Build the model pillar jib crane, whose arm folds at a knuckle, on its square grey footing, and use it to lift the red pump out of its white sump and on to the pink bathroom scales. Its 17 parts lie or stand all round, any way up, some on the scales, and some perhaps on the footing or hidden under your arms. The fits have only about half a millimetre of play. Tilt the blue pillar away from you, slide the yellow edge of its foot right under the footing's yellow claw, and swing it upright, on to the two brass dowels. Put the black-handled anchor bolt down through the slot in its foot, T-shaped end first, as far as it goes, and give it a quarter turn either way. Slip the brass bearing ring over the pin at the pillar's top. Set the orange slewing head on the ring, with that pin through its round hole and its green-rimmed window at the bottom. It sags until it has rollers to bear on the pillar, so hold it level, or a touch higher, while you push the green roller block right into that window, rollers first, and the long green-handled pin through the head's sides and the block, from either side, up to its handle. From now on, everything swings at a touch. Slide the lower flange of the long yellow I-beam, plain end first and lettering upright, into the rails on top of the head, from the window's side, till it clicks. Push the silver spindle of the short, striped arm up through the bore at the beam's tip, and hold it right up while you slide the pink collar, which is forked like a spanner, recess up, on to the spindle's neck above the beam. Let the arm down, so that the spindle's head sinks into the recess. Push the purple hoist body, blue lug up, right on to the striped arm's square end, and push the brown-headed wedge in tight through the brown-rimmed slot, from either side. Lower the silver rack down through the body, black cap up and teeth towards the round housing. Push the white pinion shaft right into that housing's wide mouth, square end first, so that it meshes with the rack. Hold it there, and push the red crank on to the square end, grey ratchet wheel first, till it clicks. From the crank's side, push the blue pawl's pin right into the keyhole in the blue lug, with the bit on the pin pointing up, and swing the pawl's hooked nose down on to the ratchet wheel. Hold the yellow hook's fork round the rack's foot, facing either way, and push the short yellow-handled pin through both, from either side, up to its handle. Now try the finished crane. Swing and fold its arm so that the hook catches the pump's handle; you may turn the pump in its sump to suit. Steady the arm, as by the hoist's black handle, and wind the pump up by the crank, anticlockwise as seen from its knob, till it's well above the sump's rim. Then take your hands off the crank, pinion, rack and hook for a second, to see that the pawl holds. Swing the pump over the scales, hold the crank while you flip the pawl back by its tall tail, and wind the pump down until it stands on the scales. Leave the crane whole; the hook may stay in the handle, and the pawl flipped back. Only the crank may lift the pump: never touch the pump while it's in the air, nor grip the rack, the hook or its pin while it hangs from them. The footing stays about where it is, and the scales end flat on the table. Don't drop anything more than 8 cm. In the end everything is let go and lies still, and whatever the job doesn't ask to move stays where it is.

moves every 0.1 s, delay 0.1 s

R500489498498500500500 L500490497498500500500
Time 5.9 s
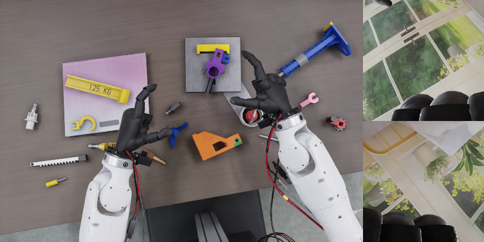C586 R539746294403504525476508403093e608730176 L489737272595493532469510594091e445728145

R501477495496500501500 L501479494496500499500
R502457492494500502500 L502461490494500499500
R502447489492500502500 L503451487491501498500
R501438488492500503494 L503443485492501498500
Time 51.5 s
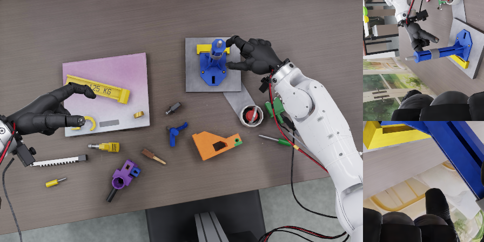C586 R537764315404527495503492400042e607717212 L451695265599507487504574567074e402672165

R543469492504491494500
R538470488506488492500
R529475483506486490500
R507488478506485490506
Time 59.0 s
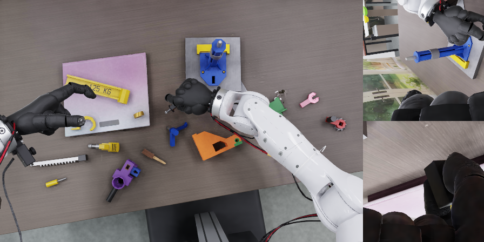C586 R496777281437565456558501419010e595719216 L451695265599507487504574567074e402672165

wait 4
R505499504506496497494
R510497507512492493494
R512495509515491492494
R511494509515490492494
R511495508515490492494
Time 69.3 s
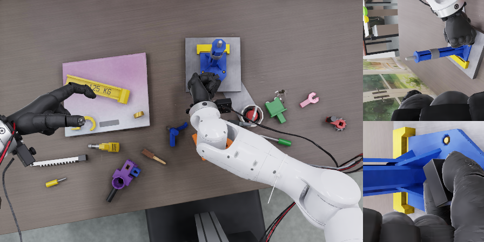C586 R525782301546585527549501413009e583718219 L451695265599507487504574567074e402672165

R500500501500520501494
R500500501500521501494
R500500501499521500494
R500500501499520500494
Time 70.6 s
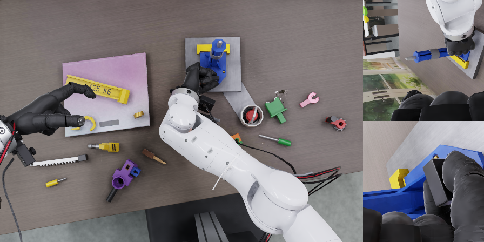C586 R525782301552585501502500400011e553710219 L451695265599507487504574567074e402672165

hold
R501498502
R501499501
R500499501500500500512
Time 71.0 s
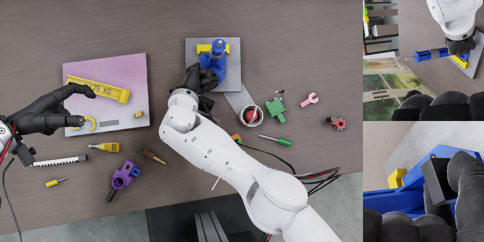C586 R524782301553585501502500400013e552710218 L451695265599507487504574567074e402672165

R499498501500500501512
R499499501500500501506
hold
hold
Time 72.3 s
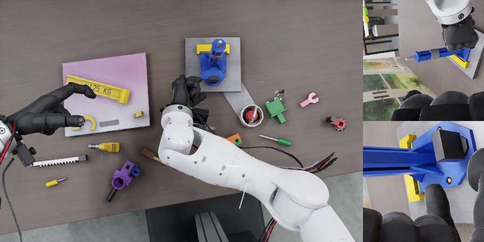C586 R514771292550585514528499404033e568717218 L451695265599507487504574567074e402672165

R484497476500480501512
R484498477500480501509
R484499479499480500511
R484499480499481500508
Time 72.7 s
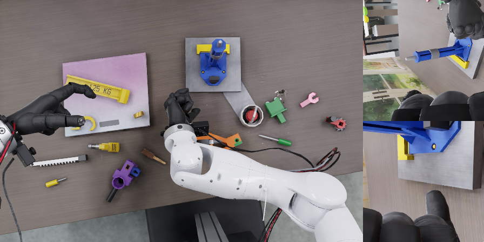C586 R507769284543586527554499416047e578719217 L451695265599507487504574567074e402672165

R484499481499481500500
R484500482499480500500
R484500485500480500500
R484500486500481500500
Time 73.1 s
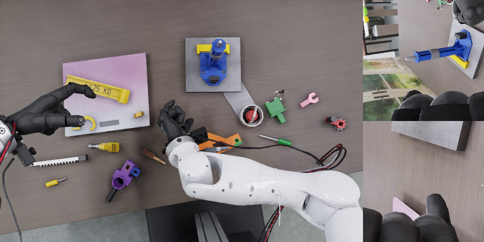C586 R500769276534587536575498434052e586718218 L451695265599507487504574567074e402672165

R484501488500481499500
R484501489500481499500
R484501491500481500500
R483502493500480500500
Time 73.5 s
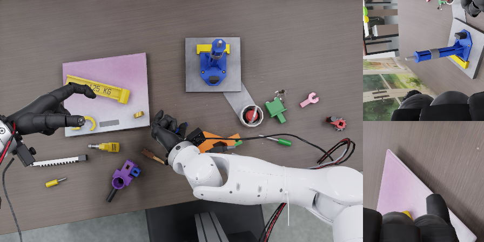C586 R493770271522587544590498457052e590715221 L451695265599507487504574567074e402672165

R484503495501481500500
R485504496501481499500
R484506497500481499500
R484506499500481499500
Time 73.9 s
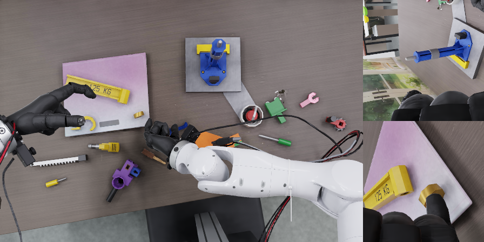C586 R485771268508588548599499485052e591711225 L451695265599507487504574567074e402672165

R484506500501482499500
R483506501501482499500
R483507502500482500500
R486507504500485500500
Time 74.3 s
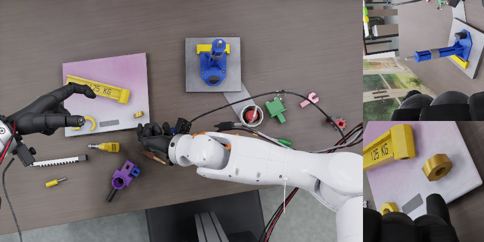C586 R477773268495588548599499512052e588706229 L451695265599507487504574567074e402672165

R490506504501489499500
R491505503501491499500
R492504503500493499500
R494504504500494499500
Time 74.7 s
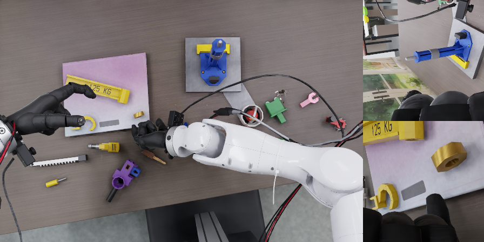C586 R473775269487588546596499528052e583703232 L451695265599507487504574567074e402672165

R494504503501494500500
R495505503501494500500
R495505502500494499500
R497503502500497499500
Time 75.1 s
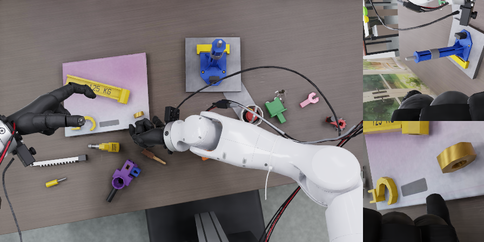C586 R470777270483588544593499537052e579702233 L451695265599507487504574567074e402672165

hold
hold
hold
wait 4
R498504504501500501490
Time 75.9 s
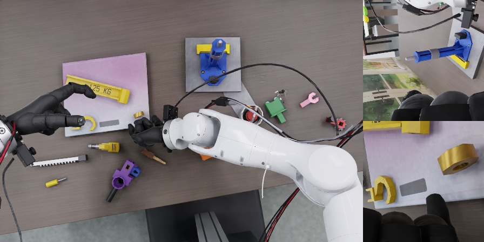C586 R470777270483588544593499538052e577702233 L451695265599507487504574567074e402672165

R496508508502501501490
R497510508
R497509507
R498506507
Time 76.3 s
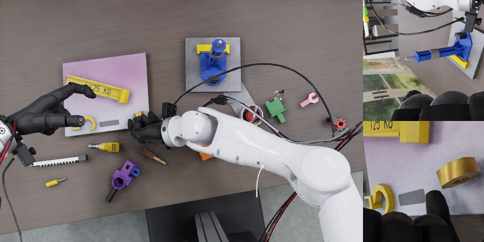C586 R468779273483587546593499537044e575703232 L451695265599507487504574567074e402672165

R498505505
R499505502500500500491
R500504500500500500491
R500503499500500500494
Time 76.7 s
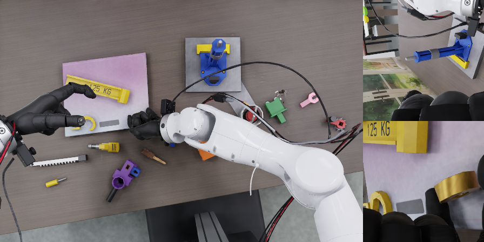C586 R468781275483587547593499537037e572703231 L451695265599507487504574567074e402672165

R500501498
R500501498
hold
hold
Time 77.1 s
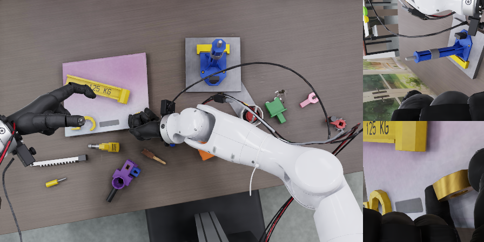C586 R468781275482587547593499537032e572703231 L451695265599507487504574567074e402672165

hold
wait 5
R500500500500500500470
R500500500500500500470
R500500500500500500477
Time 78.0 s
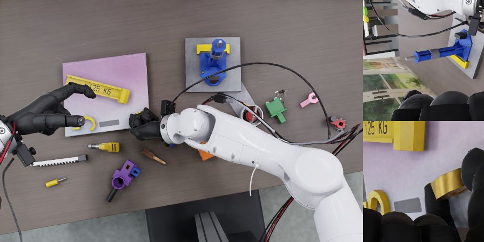C586 R468781275483587546593499537026e572703231 L451695265599507487504574567074e402672165

R500500500500500500477
R500500500500500500477
R500497500
R500494500
R499487501
R498481501
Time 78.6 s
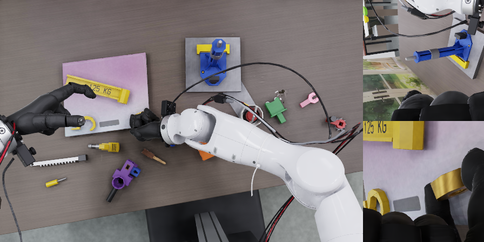C586 R468781275483587546593498537026e573703232 L451695265599507487504574567074e402672165

R498475502
R498473501
R498481502
R498491501
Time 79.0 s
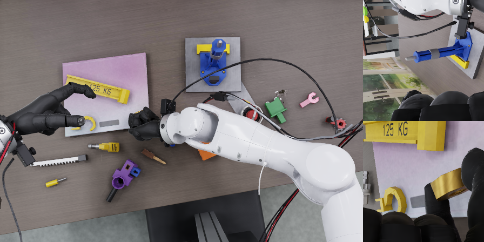C586 R468773275483587546593498537026e576700234 L451695265599507487504574567074e402672165

R499497500
R499498500
R499498501
R499498501
R499498501
R499498500
hold
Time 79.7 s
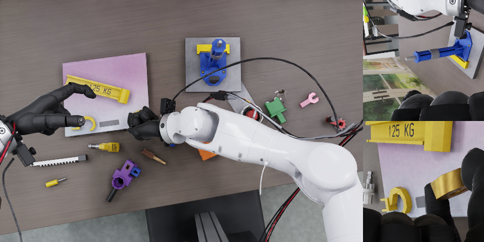C586 R468772275483587547593499537026e577699234 L451695265599507487504574567074e402672165

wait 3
R508493503496503502490
R517487507493506504490
R526482512491510506490
R529479513489512508490
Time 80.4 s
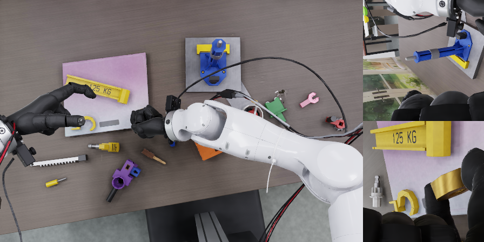C586 R472768277482589541595505531026e582699234 L451695265599507487504574567074e402672165

R529478513488512508490
R528479513488513508490
R527479513488513508490
R527480512487512508490
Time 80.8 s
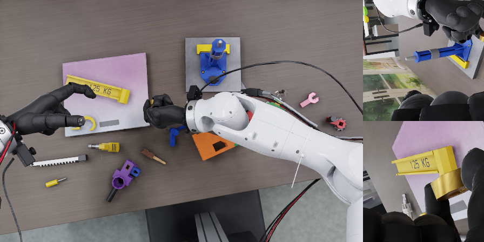C586 R483758282477593529597521511026e595699233 L451695265599507487504574567074e402672165

R526480513488512508490
R524481513488513507490
R523482512488513507490
R523482512488512508490
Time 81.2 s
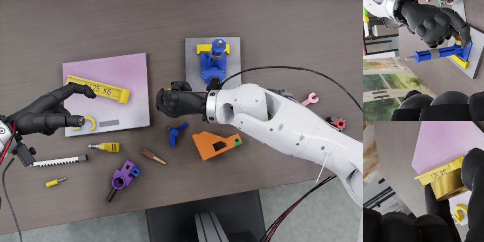C586 R493750287470594516594532488026e605699230 L451695265599507487504574567074e402672165

R523483512488512508490
R522484513488512508490
R520484513488512508490
R520485513488513507490
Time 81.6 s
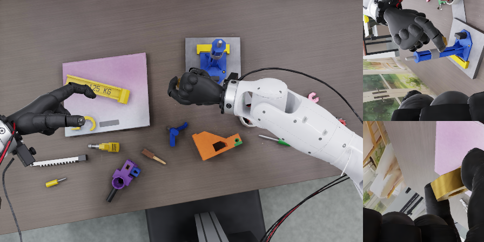C586 R502742292460592506585539466026e612699226 L451695265599507487504574567074e402672165

R519485512487513507490
R518485512488512508490
R517486513488512508490
R517487512488512508490
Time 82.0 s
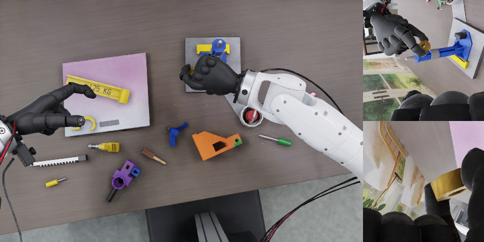C586 R509736298450587497572540444026e616699224 L451695265599507487504574567074e402672165

R516487512488512508490
R515489512488512507490
R513489512488512507490e502506494
R513489511488512508490e501507494
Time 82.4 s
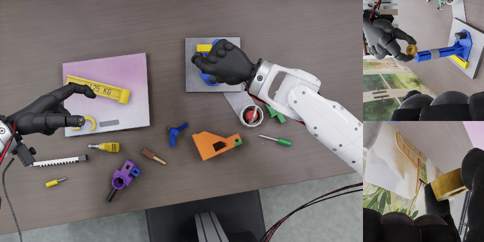C586 R516730303440579492556535425026e618700222 L451695265599507487504574567074e402672165

R511490511488512509490
R511491510488512508490
R510491510488512507490
R509491510488512508490
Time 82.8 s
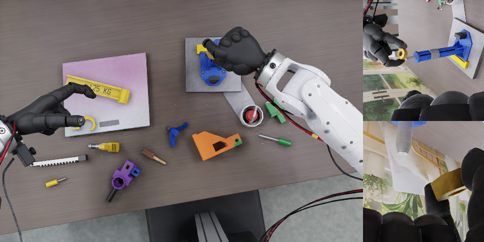C586 R521726308429570491537526411026e619701220 L451695265599507487504574567074e402672165

R507492510488512508490
R507494509487512508490
R505494509488512508490
R504494509488512508490
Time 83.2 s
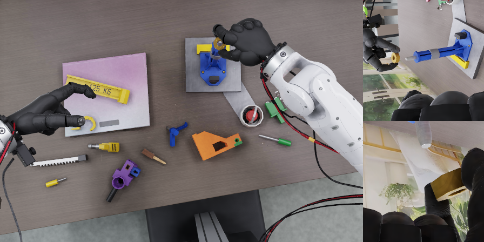C586 R524722312419559493517512402026e618703220 L451695265599507487504574567074e402672165

R501501506489510507490
R500506505490509506490
R499508503493506504490
R499507501498502502490
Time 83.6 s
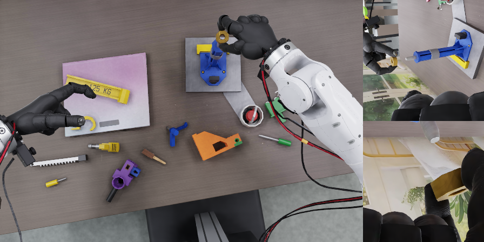C586 R525722315414550498502499400026e615705220 L451695265599507487504574567074e402672165

R499508499
R500510499
R500510499
R500510499
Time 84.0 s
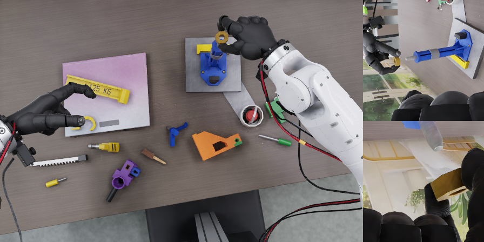C586 R525724315413549498501498400026e615706219 L451695265599507487504574567074e402672165

R499508499
R499505499
R499503499
R499503499
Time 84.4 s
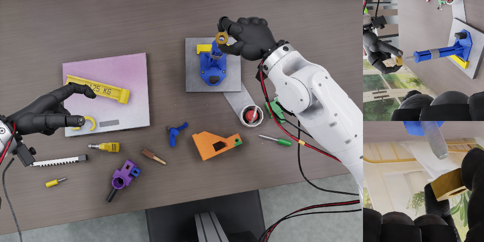C586 R525726315413549498501498400026e615706219 L451695265599507487504574567074e402672165

R499503499
R499502499
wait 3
R500502499
R500503499
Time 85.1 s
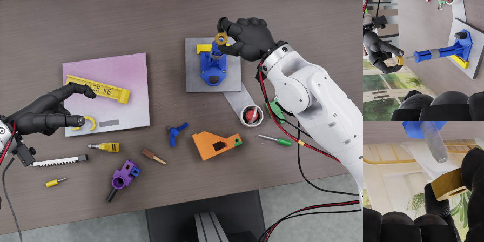C586 R525727315413549498501498400026e615706219 L451695265599507487504574567074e402672165

R500504499
R500504500
R500505500
R500506500
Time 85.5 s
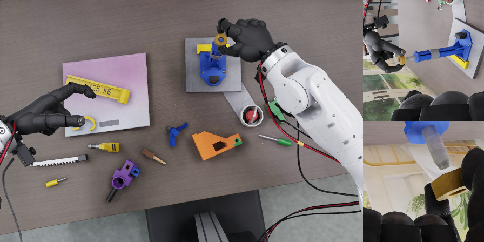C586 R525728315413549498501498400026e615707219 L451695265599507487504574567074e402672165

R500506500
R500506500
R500509500
R500512500
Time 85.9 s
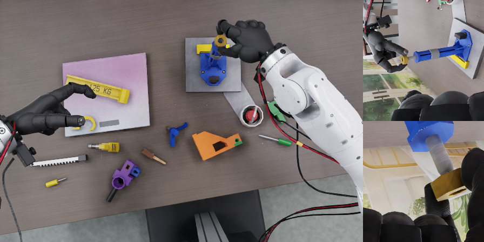C586 R525730315413549498501498400026e614707218 L451695265599507487504574567074e402672165

R500513500
R500511500
R500509499
R500508499
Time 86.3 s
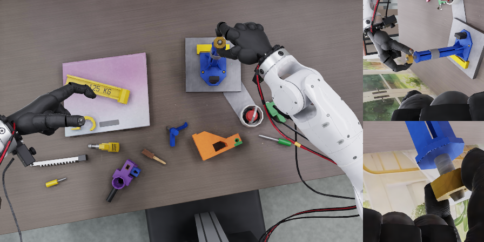C586 R525735315413549498501498400026e613709218 L451695265599507487504574567074e402672165

R500508500
R500509500
R500507500
R500504500
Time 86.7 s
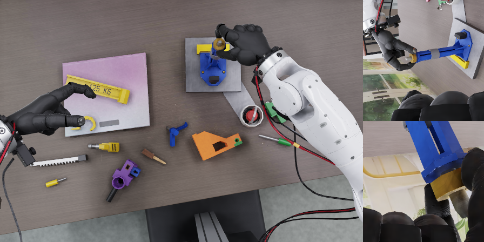C586 R525737315413549498501498400026e613709217 L451695265599507487504574567074e402672165

R501503499
R501503499
R501503499
R501503499
R501503499
R501502499
R501502499
R500502499
R500502499
R500502499
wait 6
R500502500500500499514
R500502500500500499509
R500502500500500499506
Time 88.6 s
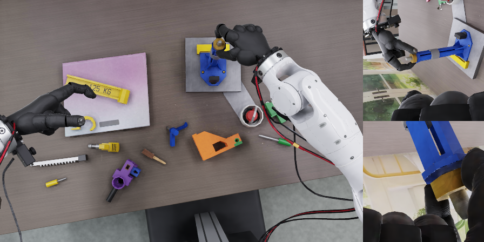C586 R525738315413549498501499400028e613709217 L451695265599507487504574567074e402672165

hold
hold
hold
R500500499500499500513
R499499499500499501513
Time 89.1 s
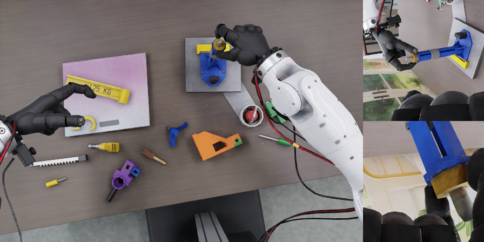C586 R525739315413550498501498400033e613709217 L451695265599507487504574567074e402672165

R499496501501500501507
R499493503
R499492503
R499492503
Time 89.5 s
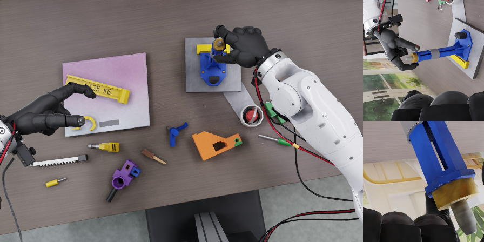C586 R525740314414550497502497400042e613710217 L451695265599507487504574567074e402672165

R499493502
R500495502
R500497502
hold
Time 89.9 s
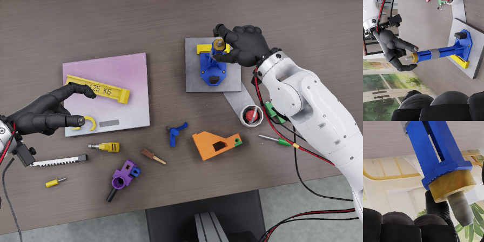C586 R525739315413550498502498400042e613709217 L451695265599507487504574567074e402672165

hold
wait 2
R507491500
R513481501
R523484493500498497500
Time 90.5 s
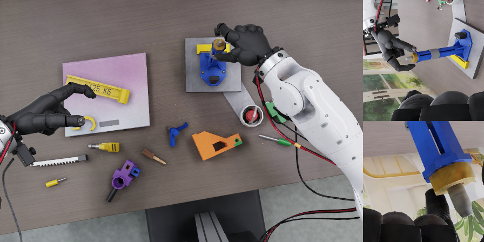C586 R526736315413549498502498400042e615708217 L451695265599507487504574567074e402672165

R528492484500496494500
R526498483500496493500
R522505479501496492500
R521511474501495491500
